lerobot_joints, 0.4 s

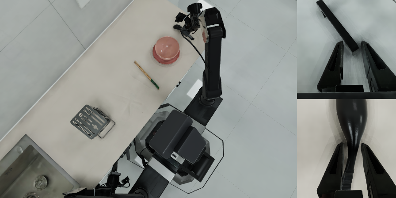R joints -44 124 -72 6 14 -41, 344 -619 23, 38 -16 -91, -1 -99 17, 20. L joints 34 172 -22 -61 -71 -150, 199 314 -129, 48 -77 -42, 12 53 -84, 24. Camera 142 39 995, 12 -16 -98, -80 -60 0
{"right_j1.pos": -44.3, "right_j2.pos": 124.4, "right_j3.pos": -71.6, "right_j4.pos": 5.7, "right_j5.pos": 14.0, "right_j6.pos": -40.5, "right_grip.pos": 19, "left_j1.pos": 34.2, "left_j2.pos": 171.8, "left_j3.pos": -21.9, "left_j4.pos": -60.8, "left_j5.pos": -70.9, "left_j6.pos": -150.1, "left_grip.pos": 23}

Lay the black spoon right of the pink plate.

{"right_j1.pos": -45.7, "right_j2.pos": 119.3, "right_j3.pos": -70.9, "right_j4.pos": 10.4, "right_j5.pos": 14.6, "right_j6.pos": -41.7, "right_grip.pos": 44, "left_j1.pos": 35.4, "left_j2.pos": 170.7, "left_j3.pos": -23.4, "left_j4.pos": -53.7, "left_j5.pos": -71.1, "left_j6.pos": -146.7, "left_grip.pos": 45}
